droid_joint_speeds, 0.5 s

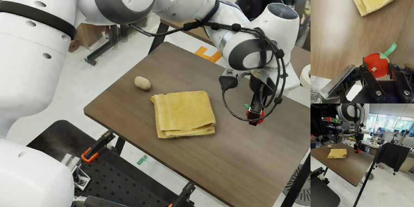R joints 20 52 -35 -95 37 135 41, 657 -118 98, -1 0 -100, 95 31 -1, 40. Camera -90 -388 943, 52 44 -73, 65 -76 0

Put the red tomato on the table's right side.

[-0.23, 0.23, 0.02, 0.36, 0.02, -0.10, -0.04, 1.00]
